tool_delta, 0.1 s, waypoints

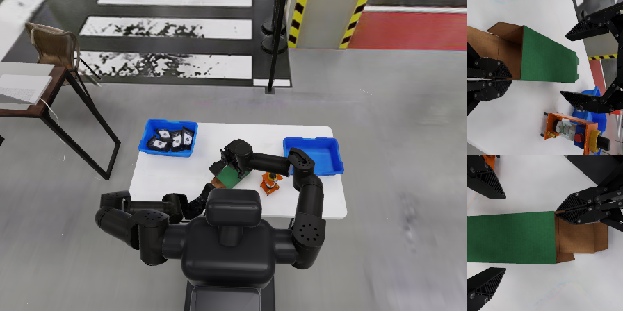R -11 1218 608, 2 100 6, -67 -3 74, 104. L -59 1262 512, 56 57 60, 74 0 -68, 3. Camera 1323, -1 86 50, 100 1 0

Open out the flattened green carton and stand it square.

R500507502500500500499 L496497500500499500497
